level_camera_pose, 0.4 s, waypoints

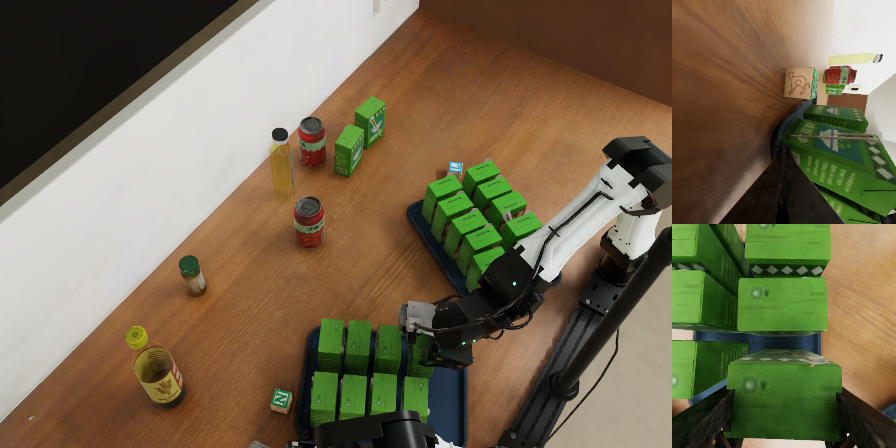R 153 1012 454, -49 87 6, 10 -1 99, 56. L -42 1082 326, 6 46 89, 5 -89 45, 0. Camera 1101, 0 82 58, 100 0 0
R538753363451587506510499599056 L490770331506546589505411545000

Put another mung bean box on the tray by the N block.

R535756363448585507511499599034 L492775329510554584505416553000
